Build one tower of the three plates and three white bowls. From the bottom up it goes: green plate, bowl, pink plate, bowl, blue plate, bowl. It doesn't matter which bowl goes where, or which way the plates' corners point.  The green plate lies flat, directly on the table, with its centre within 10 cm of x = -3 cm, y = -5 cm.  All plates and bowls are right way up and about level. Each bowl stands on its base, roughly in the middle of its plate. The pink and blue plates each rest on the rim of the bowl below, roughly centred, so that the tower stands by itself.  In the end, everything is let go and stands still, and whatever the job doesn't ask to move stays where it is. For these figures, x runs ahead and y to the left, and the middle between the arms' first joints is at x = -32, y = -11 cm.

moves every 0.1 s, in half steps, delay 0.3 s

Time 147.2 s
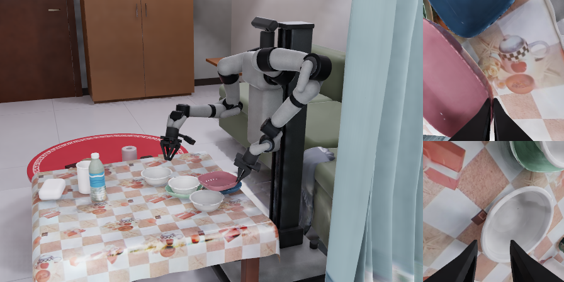C520 R451699729485590460469457415033e525659808 L523695664458591505590542485003e587579640

R492504510501506498500 L470498517
R491504512502506501500 L471498519e477510498
R491506512503506499500 L471498519e475508499
R492506510 L464494516498502506498
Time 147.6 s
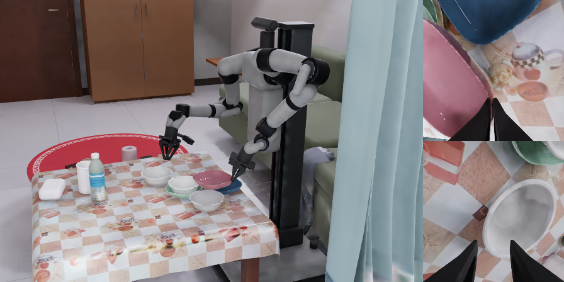C520 R449699730484590461467457416033e525659808 L518695667458591505589542485003e585582639

R489504511502506501500 L455490513499502508498
R491506514502506501500 L472498517
R492504510 L475500516
R495504507 L474500518
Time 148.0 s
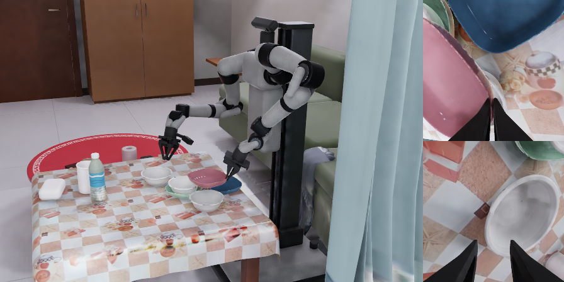C520 R449700731483591461465458417033e525659808 L513695671456590505589544485003e581585638

R496502505 L473500520
R496502505 L474500522
R496502505 L475500521
L474502522e471512498
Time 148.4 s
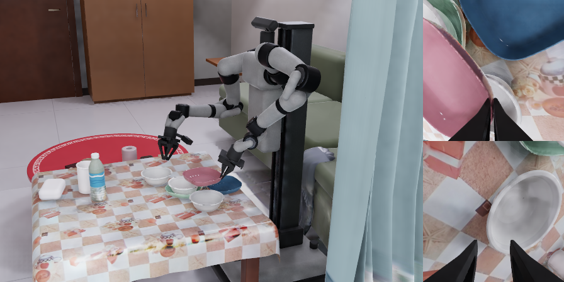C520 R448700731483591461464458417033e525659808 L508695673456590505588544485003e578588637

L474502522e468512499
L472500517
L473498515
L477502515500500500498
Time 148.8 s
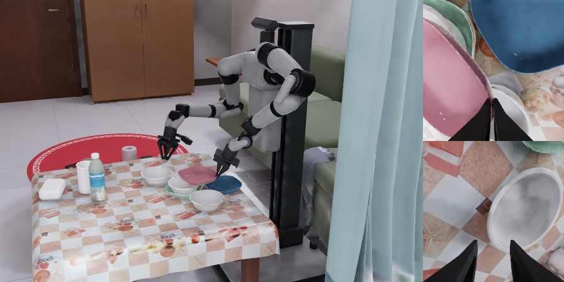C520 R448700732482591462463458417033e525659808 L504696678457590506589544486003e574592637

L482500508
L486500508
L487502506
L482502508499498502498
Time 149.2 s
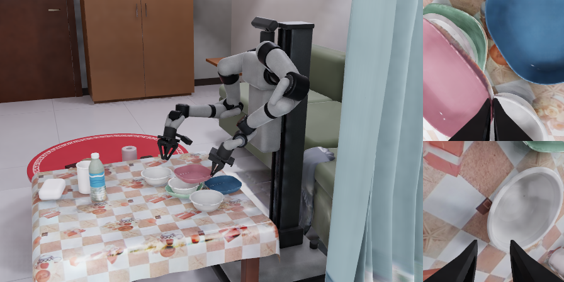C520 R448700732482591462463458417033e525659808 L499696681455589507588545485003e570594636

L484502509
L488504508
L486502508e482502502
L490502505e484498503
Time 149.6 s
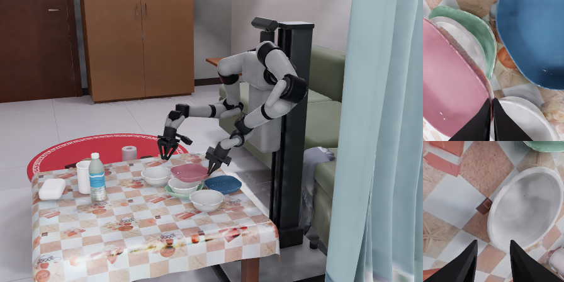C520 R448700732482591462463458417033e525659808 L496696683455589506588545486003e567596636

L490498505
L492498505
L494500504502500501498
L494500504
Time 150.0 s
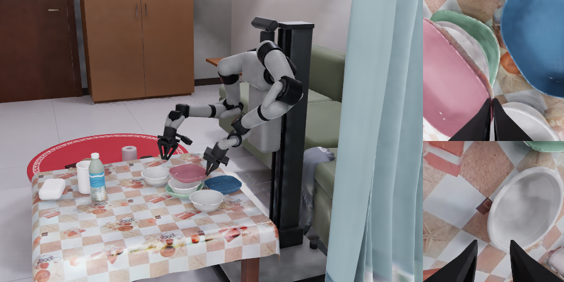C520 R448700732482591462463458417033e525659808 L494697684456589506588545486003e565598637

L492500504
L487498506
L487498506
L490500503
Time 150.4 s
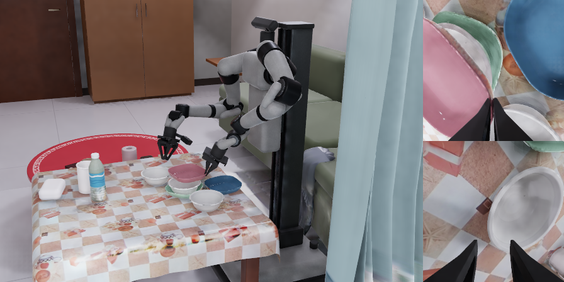C520 R448700732482591462463458417033e525659808 L493697685456589507588545487003e563598637

L492502504
L490500503499500502498
L490500503
L492500504
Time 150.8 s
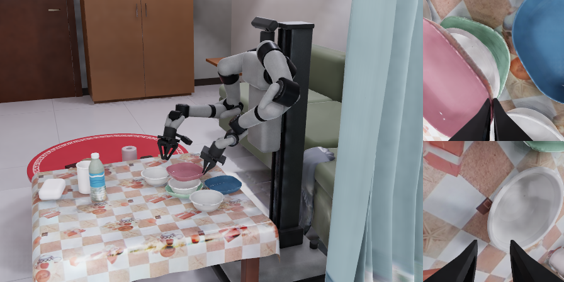C520 R448700732482591462463458417033e525659808 L491697686455589507588546486003e562599637

L495500502
hold
hold
hold
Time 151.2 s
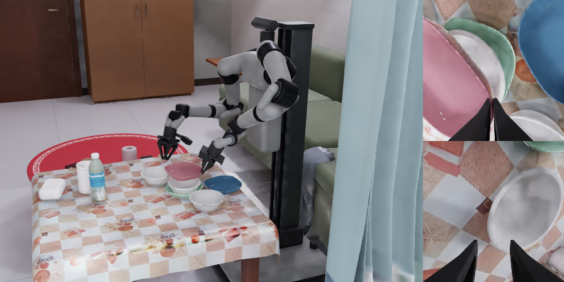C520 R448700732482591462463458417033e525659808 L489696687454589508587546486003e561600637

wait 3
R499512497 L501506496
R498522493 L502510494499500497498
R498528489 L505512493
R501526481 L503510497501500496498
R496524482 L503514499
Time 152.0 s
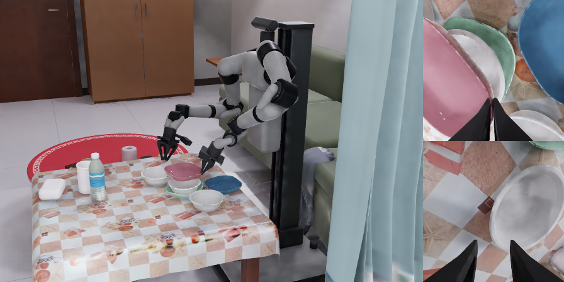C520 R447703733482591463462459417033e525659808 L490698686455589506588545486003e561600637

R498522482500498500500 L503516503
R499522480 L504518508
R497514484 L500512506
R499512485 L498510506
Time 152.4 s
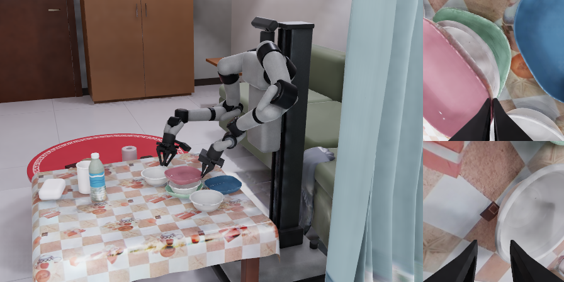C520 R446709731482591464461459417033e525660805 L490700684457590505589544487003e561601637

R499512485 L498508506
R503508486498496499467 L497504507501502503514
R502500490498496499467 L500502506500502500514
R501496492497498501481 L500502504500502500511
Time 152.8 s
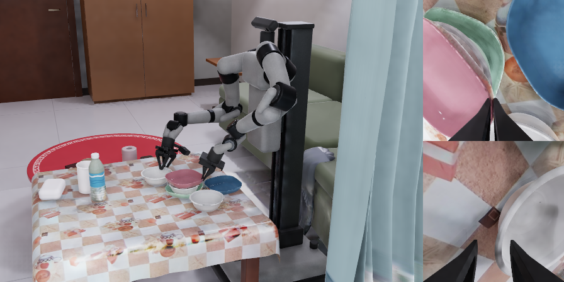C520 R445712729482592464461460417033e524661804 L490703684457590505589543487003e560603637

R503496493498498499492 L500502504
R504496491498498499492 L508490501
R503498493498498499492 L512478502
R503498493 L518472503
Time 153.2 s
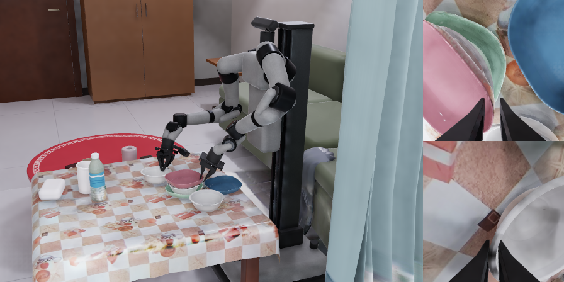C520 R445713729482592464461460417009e523661803 L490703685457590506589543487015e560603637

R501482496 L521472491500502500500
R501464496 L523472483500506500500
R500458500500496500492 L520480480501508498518
R496464505 L516490480498506499518
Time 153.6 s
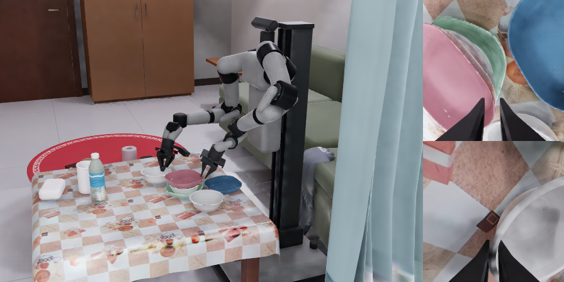C520 R445712728483591463461459417009e523661803 L492699685457590507589544487015e562600637

R494470511504496501492 L513496481498506499511
R496468505501494503492 L517498483501508498500
R496466505 L517496478501506498500
R496472505502496501492 L515496478
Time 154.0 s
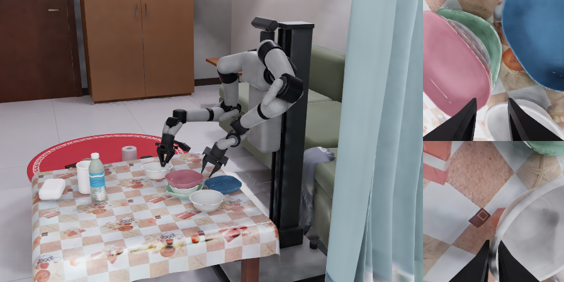C520 R446706727485591462464459416009e522660804 L494696682457590509588544483032e566595637

R500472500 L513498477500506500500
R501470498502494501492 L515500476500508500500
R504468495499494502492 L515502465497508501500
R503468499502494501492 L514500467499508502500
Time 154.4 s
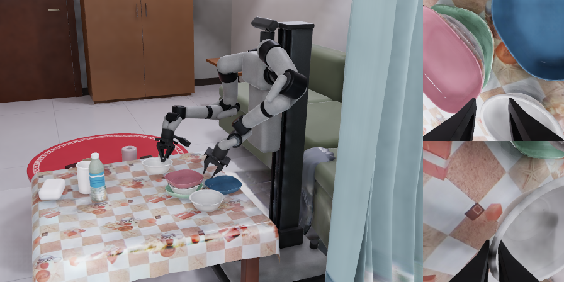C520 R446700727486591462467459415009e520659805 L497696679459590511588543479032e568591637

R503472499502494501492 L512500473500506500500
R504476495501494503492 L511498472499506502500
R510480491502494501492e485484516 L511498472499508502500
R514480490500492500492e482480519 L510498467499506502500
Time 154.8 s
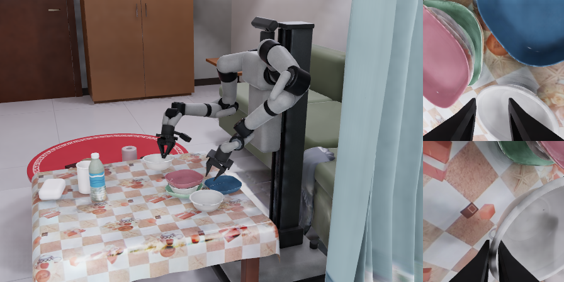C520 R447695725487591461470459414009e519657807 L499697674460591512587542475032e571588637

R512478490500492500492 L509498465499506502500
R511482489 L505496470499506502500
R515486482500494500492 L507498471499506502500
R520490482502494501492e486486508 L507498471499508502500
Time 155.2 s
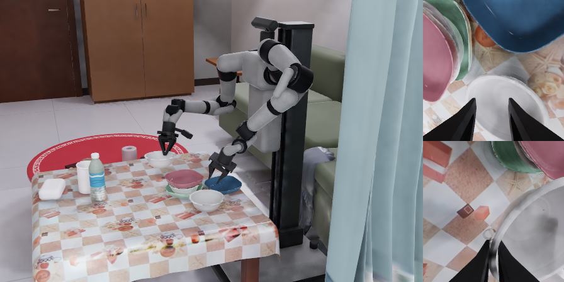C520 R449691724489591460475459412009e516655808 L502697669461591515586542471032e573586637

R520490482502494501492e483484511 L508498467499508502500
R515488482501494503492 L506496466499506502500
R510490485499494502492 L506496472501506503500
R515494482499494502492 L506498472501506503500
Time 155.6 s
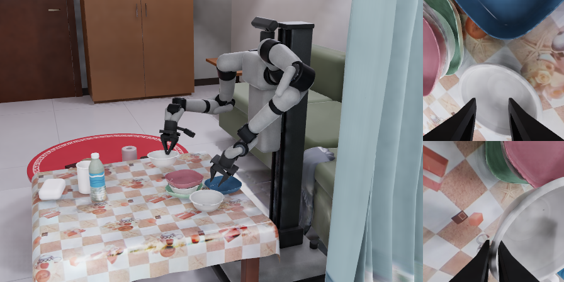C520 R454689720491591460478459411009e515654809 L504698663462591516584542466032e574585637

R515496482500494500492 L509500469499506502500
R519496477500494500492e486488503 L510500467499508502500
R516496480501494503492e483484506 L511500470499508502500
R511498487 L509500471499506502500
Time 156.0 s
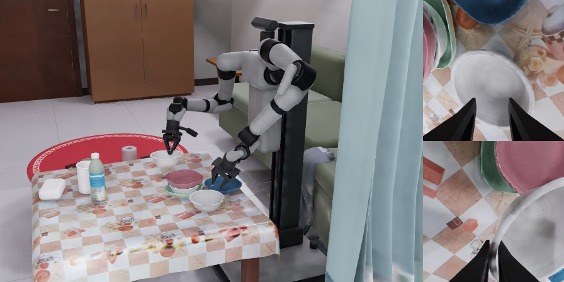C520 R457688716493591459482459411009e513653809 L505698658462591518583542463032e575584637

R512498485501496503492 L508500479502506501500
R516500480500494500492 L506498483502506501500
R514500480500494500492 L504498484500508500500
R510502485501496503492e487490501 L505498487500508500500
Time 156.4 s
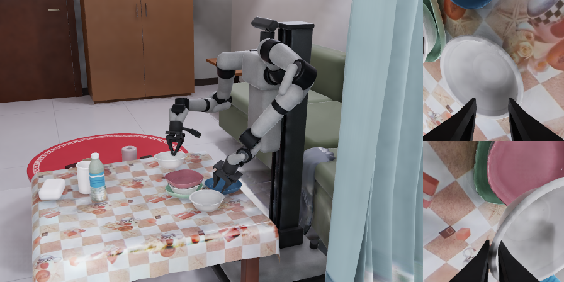C520 R460688712494591459486459410009e511652809 L507699653463591519581542459032e575584637

R513506488501494503492e486486503 L503498486501506503500
R505504493 L503498493
R501504496502496501492 L503498493501506503500
R507504492502494501492 L504500495502510501500
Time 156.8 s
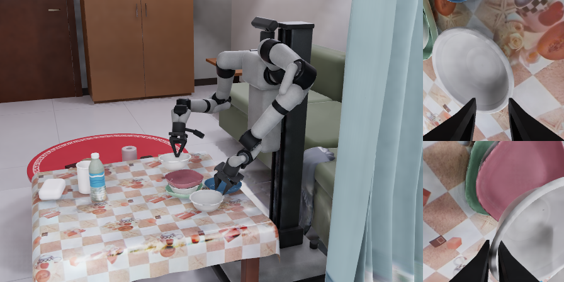C520 R465688708496591458490458410009e510651807 L508699650464591520579542455032e575584637

R508502490502492501492 L505500491500510500500
R505502491500494500492e485488499 L501500496502508501500
R503502493500494500492e484486503 L502500501502510501500
R504502495499492502492 L500500496502510501500
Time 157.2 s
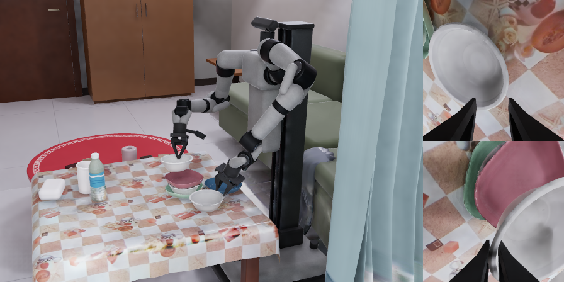C520 R466688706498591458493458409009e508650807 L509699647464591521577541451032e575584637

R504502495502492501492 L502500494502510501500
R506502496500492500492 L501500496502508501500
R506502496500494500492 L503502499502508501500
R507500494500494500492 L503502499502508501500
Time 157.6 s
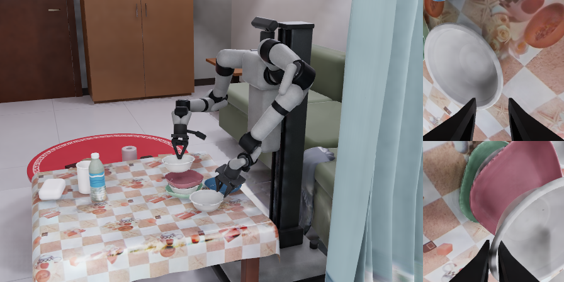C520 R467689705499591459498459409009e506649807 L509700646466591523574541447032e574584637

R508500490500492500492 L501502496502508501500
R505500491500492500492 L503502497504508501500
R507500494498492499492 L502500501504506501500
R507500492498492499492 L500500504
